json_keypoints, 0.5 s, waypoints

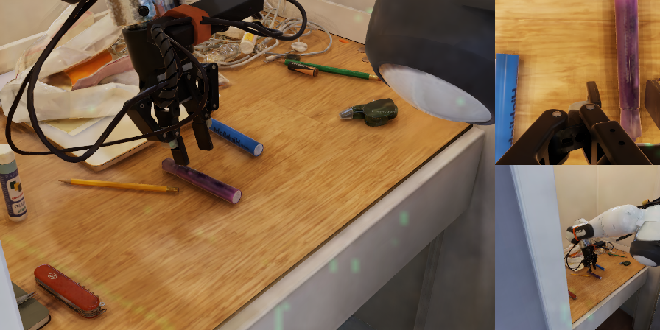R 679 193 41, -27 -14 -95, -40 92 -2, 38. Camera 7 457 504, 74 -37 -56, -45 -89 0
{"arm": {"points": [711.8, 209.4, 155.0, 690.6, 165.9, 41.3, 667.2, 219.5, 40.2]}}

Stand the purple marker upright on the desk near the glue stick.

{"arm": {"points": [706.7, 211.4, 152.5, 684.7, 169.1, 38.7, 660.3, 221.4, 38.6]}}
